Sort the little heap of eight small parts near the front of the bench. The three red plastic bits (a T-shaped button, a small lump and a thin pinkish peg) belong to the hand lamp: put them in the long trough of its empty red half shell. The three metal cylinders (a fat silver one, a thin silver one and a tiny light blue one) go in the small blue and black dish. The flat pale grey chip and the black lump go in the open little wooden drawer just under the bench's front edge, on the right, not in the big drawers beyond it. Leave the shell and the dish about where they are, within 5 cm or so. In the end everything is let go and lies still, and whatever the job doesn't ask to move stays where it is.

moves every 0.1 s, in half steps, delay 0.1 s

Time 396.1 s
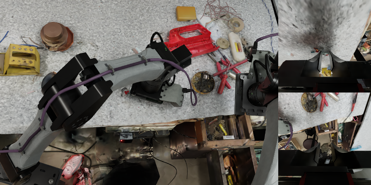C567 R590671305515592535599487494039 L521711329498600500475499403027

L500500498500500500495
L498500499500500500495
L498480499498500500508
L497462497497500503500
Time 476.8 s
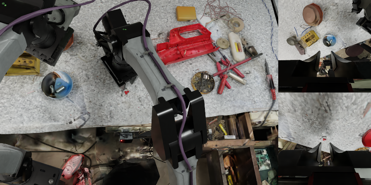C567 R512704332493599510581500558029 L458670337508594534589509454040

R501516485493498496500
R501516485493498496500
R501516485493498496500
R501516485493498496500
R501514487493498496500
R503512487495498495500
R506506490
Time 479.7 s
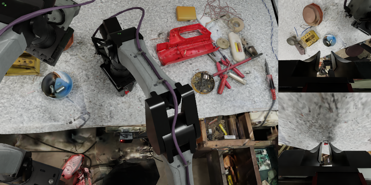C567 R513712329497600503581501559024 L458670337508594534589509454040

R507500494496500499495
R507500494496500499495
R507500494496500499495
R506500492496500499495
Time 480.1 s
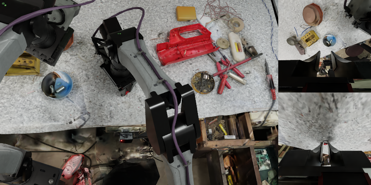C567 R513712329497600503581501559017 L458670337508594534589509454040

R504500493496500499495
R504500493496500499495
R504500493498500499495
R505500495498500499495
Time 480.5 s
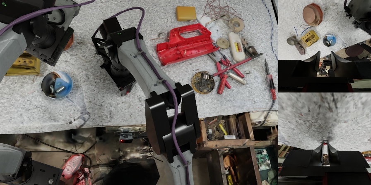C567 R513712329497600503581501559013 L458670337508594534589509454040

R505500495496500499495
R504478493496500499508
R506458490493500498500
R504434493493500498500
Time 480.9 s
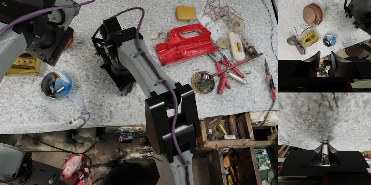C567 R513712329498600501581501559013 L458670337508594534589509454040

R503418497
R504422493
R509432485494500499500
R509460485493500498500
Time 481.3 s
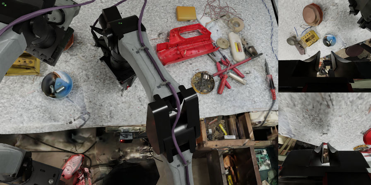C567 R513701330498600502581501559013 L458670337508594534589509454040

R506484490
R503498495498500500500
hold
hold
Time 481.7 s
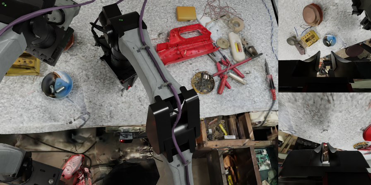C567 R513699329498600500581501559013 L458670337508594534589509454040

hold
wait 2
R498496500
R499494502
R499494502
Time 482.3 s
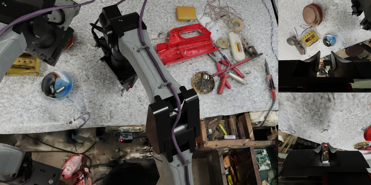C567 R514699328499600499581502559013 L458670337508594534589509454040

R499492504
R497492505
R499492504
R499492504
R499492504
R521466526515498502500
R544440547528498503500
R562442567530498503500
R574446583532500503500
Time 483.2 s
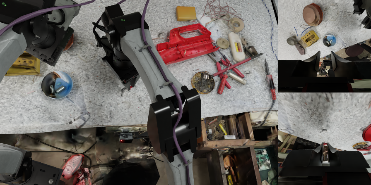C567 R516699330498600500580501560013 L458670337508594534589509454040

R573456589529498501500
R549464574527496500500
R547474573524496498500
R553486571522496497500
